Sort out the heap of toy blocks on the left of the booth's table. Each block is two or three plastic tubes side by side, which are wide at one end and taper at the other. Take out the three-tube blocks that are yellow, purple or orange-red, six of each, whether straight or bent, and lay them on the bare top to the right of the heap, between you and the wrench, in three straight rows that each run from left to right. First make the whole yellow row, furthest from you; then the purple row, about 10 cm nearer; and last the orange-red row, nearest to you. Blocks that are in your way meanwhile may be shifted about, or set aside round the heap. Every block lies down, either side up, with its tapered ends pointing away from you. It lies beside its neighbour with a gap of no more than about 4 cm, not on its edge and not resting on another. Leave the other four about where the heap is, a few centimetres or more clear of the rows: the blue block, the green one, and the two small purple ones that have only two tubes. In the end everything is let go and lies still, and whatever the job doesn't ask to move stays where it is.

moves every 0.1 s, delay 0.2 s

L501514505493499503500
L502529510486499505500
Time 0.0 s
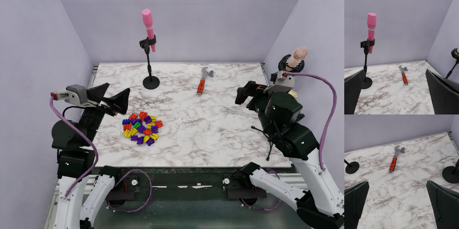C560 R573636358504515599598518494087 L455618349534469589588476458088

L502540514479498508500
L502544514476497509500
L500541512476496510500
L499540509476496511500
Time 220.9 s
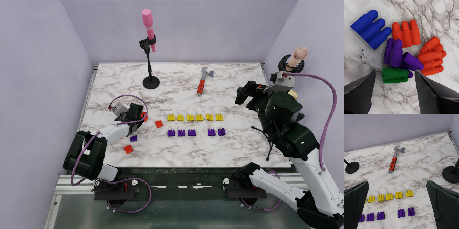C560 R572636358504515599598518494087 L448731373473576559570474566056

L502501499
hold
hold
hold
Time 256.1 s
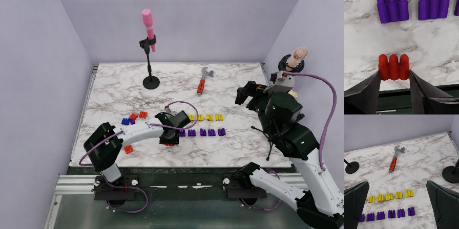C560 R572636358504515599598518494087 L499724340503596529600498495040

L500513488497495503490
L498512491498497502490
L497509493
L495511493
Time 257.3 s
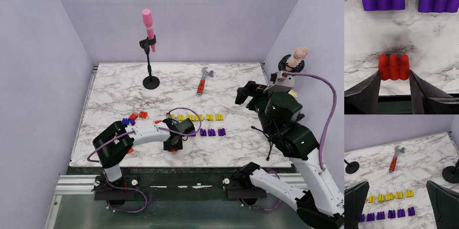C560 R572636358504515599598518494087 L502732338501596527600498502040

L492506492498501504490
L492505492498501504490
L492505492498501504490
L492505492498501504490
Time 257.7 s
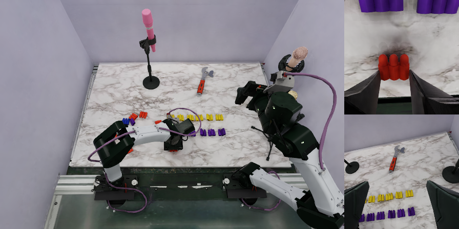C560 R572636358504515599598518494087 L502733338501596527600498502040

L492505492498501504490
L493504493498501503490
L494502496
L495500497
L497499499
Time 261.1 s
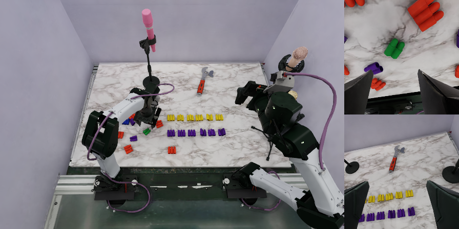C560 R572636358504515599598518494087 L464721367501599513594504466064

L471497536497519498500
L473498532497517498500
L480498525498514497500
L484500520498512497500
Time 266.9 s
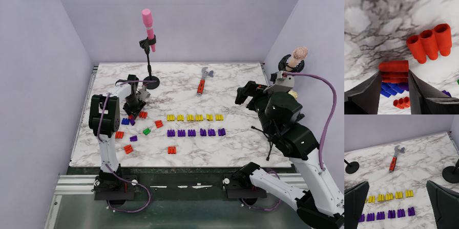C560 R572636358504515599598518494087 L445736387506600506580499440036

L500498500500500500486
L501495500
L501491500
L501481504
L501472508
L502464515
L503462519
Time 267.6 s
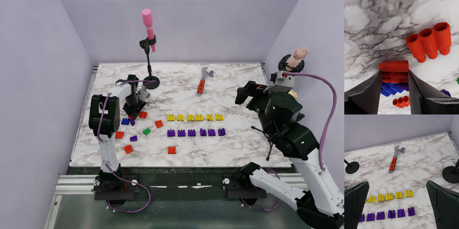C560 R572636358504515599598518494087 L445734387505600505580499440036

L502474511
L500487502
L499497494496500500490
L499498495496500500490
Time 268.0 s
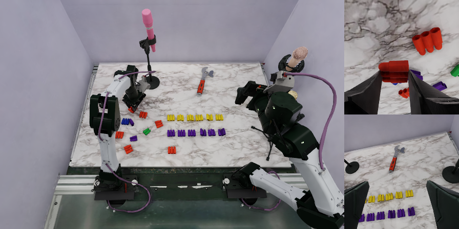C560 R572636358504515599598518494087 L446725394506599510580501440036

L500497498
L500497500
L500496502
L500496503
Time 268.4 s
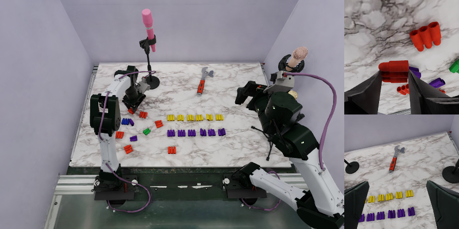C560 R572636358504515599598518494087 L445725392506600506580499440036

L500498502
hold
hold
hold
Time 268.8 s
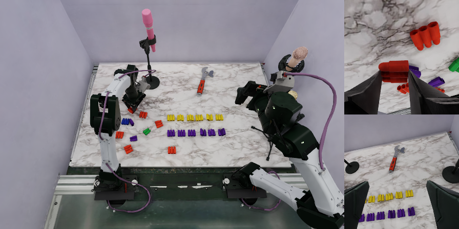C560 R572636358504515599598518494087 L445724393506600506580499440036

L511494492500505500490
L521487483500509500490
L522485482500509500490
L529485474501512500490
L531484471502513500490
L534484467503514499490
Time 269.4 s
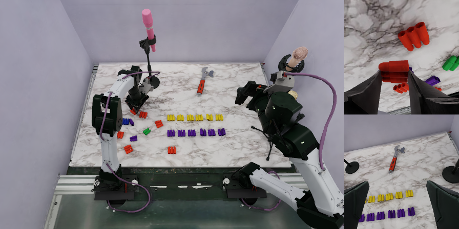C560 R572636358504515599598518494087 L451724389505600503576498435036

L527485478504511499490
L527488478504511499490
L527491477504512499490
L532493471504514499490
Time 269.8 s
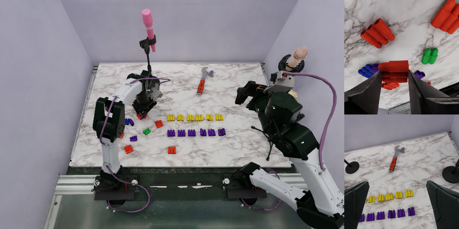C560 R572636358504515599598518494087 L461722380505600502567498426036

L527492479505512498490
L529490481506512498490
L529491482506512498490
L533492476505514498490
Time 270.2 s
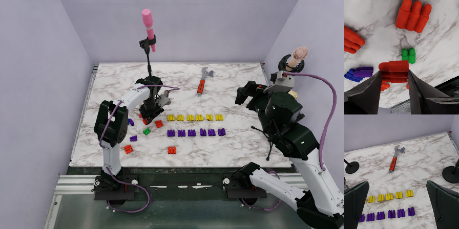C560 R572636358504515599598518494087 L470722372505600500557497418036

L527492480505511498490
L528492479505511498490
L527492480505511497490
L532493476505513497490
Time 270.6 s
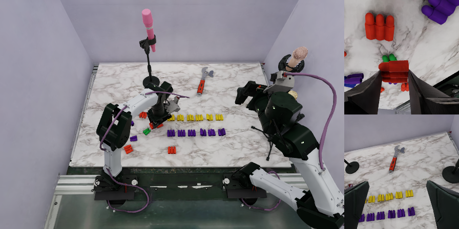C560 R572636358504515599598518494087 L479722365505600500546497411036

L526493480504511497490
L528492478504511497490
L528492478504510497490
L533492475504512497490
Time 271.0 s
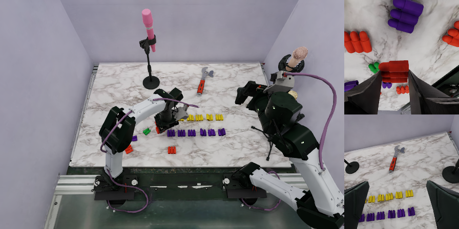C560 R572636358504515599598518494087 L488722358505600499534498406036

L527492479504510497490
L529492480504510497490
L530492481504509496490
L536492478504511496490
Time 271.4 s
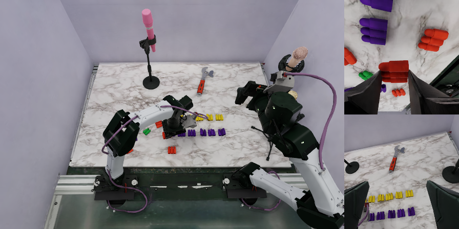C560 R572636358504515599598518494087 L497722349505600499521498402036

L530493483504509496490
L531499482503509497490
L529506482502508498490
L532509481502509499490
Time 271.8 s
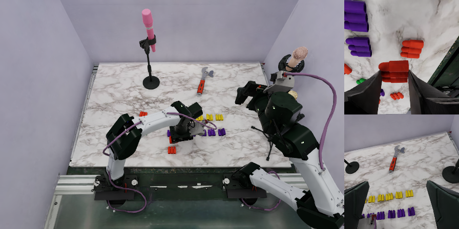C560 R572636358504515599598518494087 L506720342507600500509499400036

L531516482502509498490
L526519487503508497490
L519519494503505497490
L512520499503503497490
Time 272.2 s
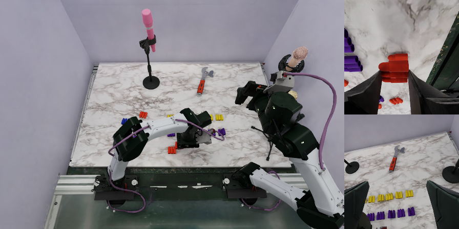C560 R572636358504515599598518494087 L512724336506600498500498400036

L506521500502502498490
L502519500
L502517500
L502515500
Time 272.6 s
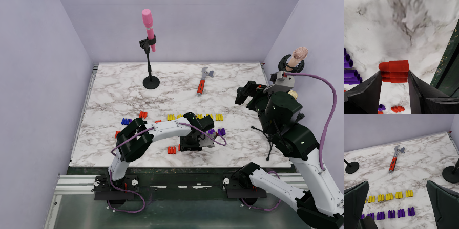C560 R572636358504515599598518494087 L515729336508600499499499400036

L502514500
L501514499
L501514499
L500514499
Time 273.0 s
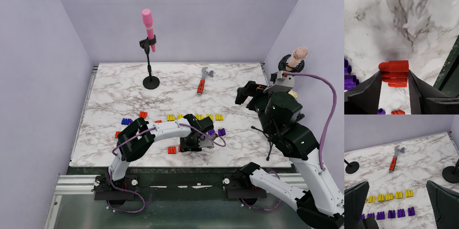C560 R572636358504515599598518494087 L515731337509600500498500400036

L500513499
L500511499
L500509499
L499507498
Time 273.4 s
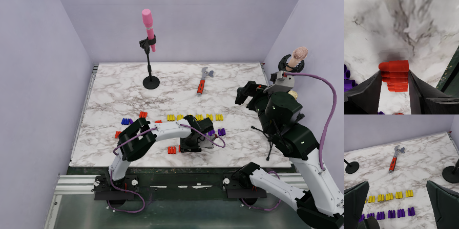C560 R572636358504515599598518494087 L516733337509600500498500400036

L499507498
L499507498
L499506498
L499505498
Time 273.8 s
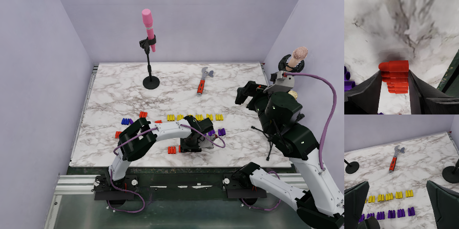C560 R572636358504515599598518494087 L516734337509600500498500400036

L500503499
hold
hold
hold
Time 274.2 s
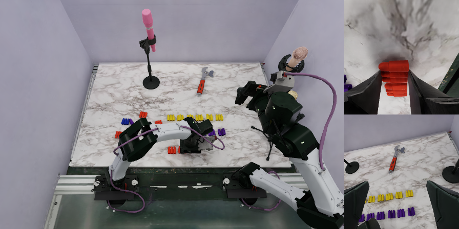C560 R572636358504515599598518494087 L515735336509600500498500400036

hold
hold
hold
L499499500500500501517
L499499500500500501517
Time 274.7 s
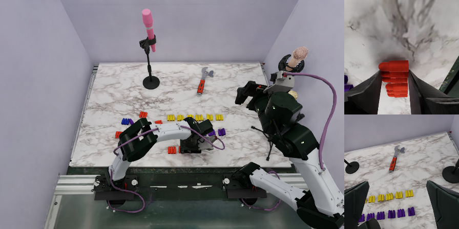C560 R572636358504515599598518494087 L516735336509600501498501400036

L499499500500500501515
hold
L502490501
L504482501
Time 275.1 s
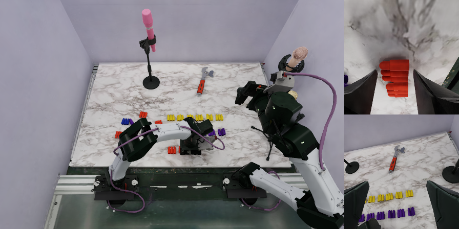C560 R572636358504515599598518494087 L515735336509600501498501400051

L501468505500499499500
L498458507
L484463516501496498518
L474466524501493496518
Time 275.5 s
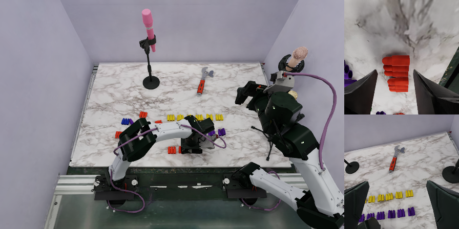C560 R572636358504515599598518494087 L516731337508600501498501400051

L467469534502490494513
L472476528502492495500
L474484525501493495500
L475490525501493494500
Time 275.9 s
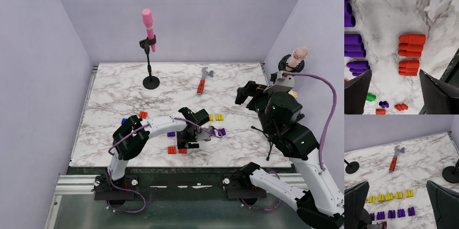C560 R572636358504515599598518494087 L508724346510599503507503400069

L471491529501492493500
L479489526502493492500
L482487530503492490500
L484488530503493490500
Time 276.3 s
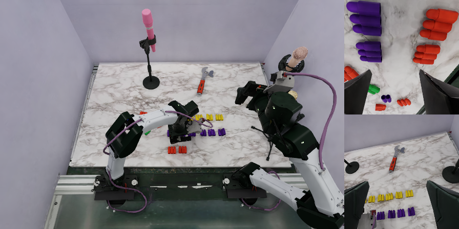C560 R572636358504515599598518494087 L498725353510600503515501401069

L480489533503492489500
L484489528503493490500
L482491530503493490500
L484492530503494490500
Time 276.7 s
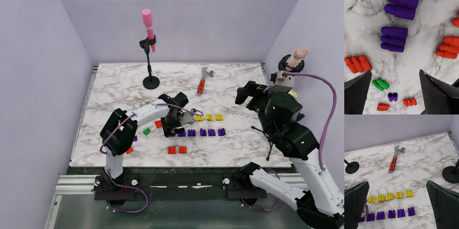C560 R572636358504515599598518494087 L491725362513599505525501403069

L482494533503494489500
L486494526503495491500
L490502522503496492500
L496509516502498493500
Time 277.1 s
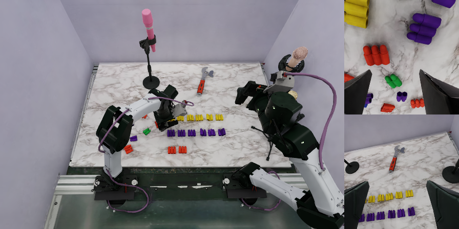C560 R572636358504515599598518494087 L484724370518598507533501405069

L498513513502499493500
L499516511501499494500
L500517510501499495500
L503515507501500496500
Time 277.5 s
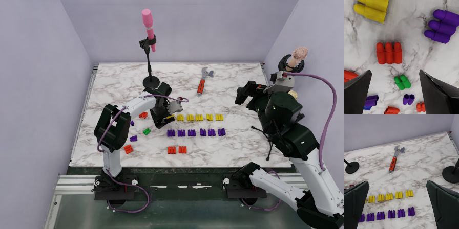C560 R572636358504515599598518494087 L482727373520597509534502406069

L504513505501500496500
L504511505501500496500
L504510505500500496500
L504510504500500496500
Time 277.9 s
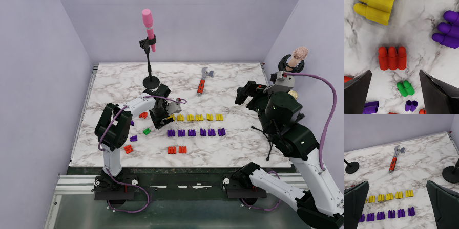C560 R572636358504515599598518494087 L482731374521597510534502406069

L504511504500500496500
L503510503500500496500
L503510503500500497500
L503507503500500497500
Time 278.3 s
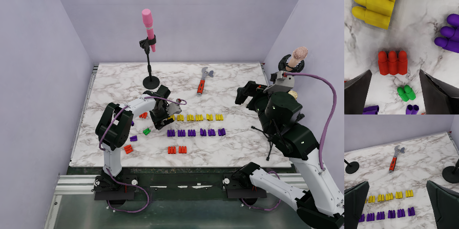C560 R572636358504515599598518494087 L482733374521597510534502406069

L503505503500500497500
L503504503500500497500
L503503503500500497500
L502503503500500497500
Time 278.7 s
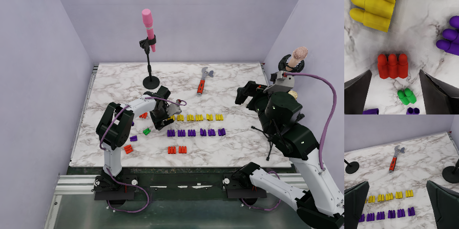C560 R572636358504515599598518494087 L482734374521597510534502406069

L502503502
L501502501
hold
hold
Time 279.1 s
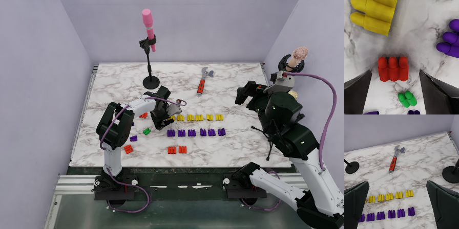C560 R572636358504515599598518494087 L483735374523597510534501406069

hold
hold
hold
L499500500500500500460
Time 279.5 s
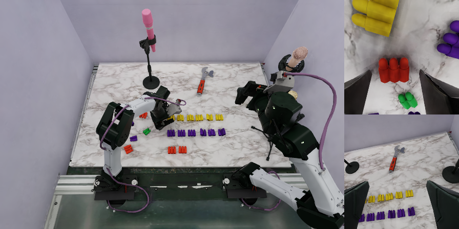C560 R572636358504515599598518494087 L483735375524597510534501406069

L499500500500500500460
L499500500500499500468
L500499500500499500487
L500499500500499500487
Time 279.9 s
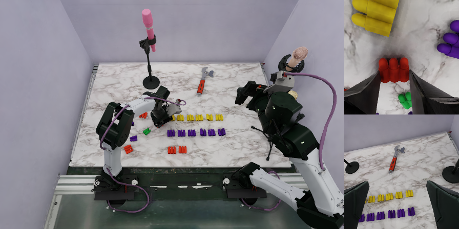C560 R572636358504515599598518494087 L483735375524597510534501406039

L500499500500500500487
L500495500
L500491500
L500484500
L500477499
L508466494499493501490
L518457492500487501490
L530457486501481501490
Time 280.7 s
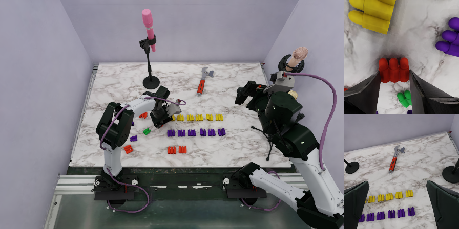C560 R572636358504515599598518494087 L482734374523597507535499406039

L538462479501478501490
L532470478501480502490
L531474479501477502490
L531477482502474502490
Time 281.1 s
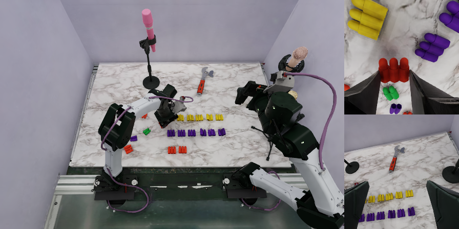C560 R572636358504515599598518494087 L492728368520598508548497412039

L525479487503477501490
L530483484503476501490
L532487482502474502490
L526488488502478502490
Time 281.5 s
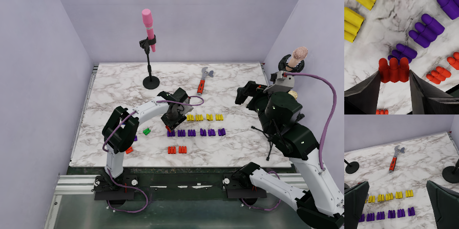C560 R572636358504515599598518494087 L501725362518598511564497423039

L531491485502477502490
L530494483502474502490
L522494487502478503490
L528493484503477502490
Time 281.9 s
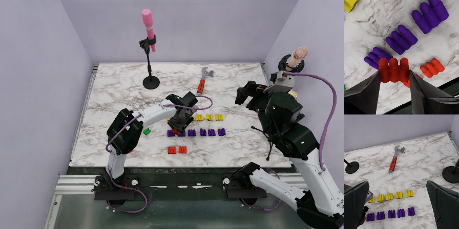C560 R572636358504515599598518494087 L510724357514598514578498437039

L530492483503475502490
L524492489504479502490
L528493484504478502490
L528494482504476502490
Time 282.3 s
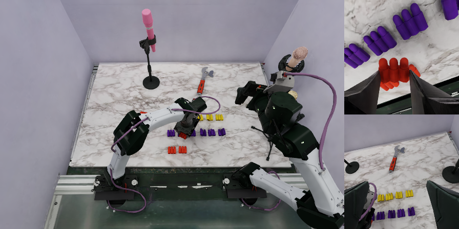C560 R572636358504515599598518494087 L520724351511598517589498454039

L523493488504479502490
L528494484504478502490
L528494482504476502490
L524494487505478502490
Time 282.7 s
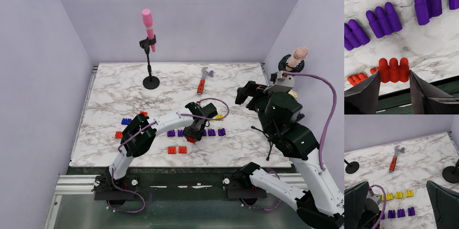C560 R572636358504515599598518494087 L527724346508598518595498468039

L525497483505479502490
L523499483505479503490
L517498490505483503490
L514504491505485503490
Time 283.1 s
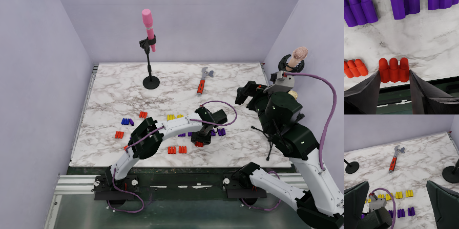C560 R572636358504515599598518494087 L537724341504598520599498486039

L508507493505487503490
L505505497506489503490
L504506499506493502490
L502506500505496502490
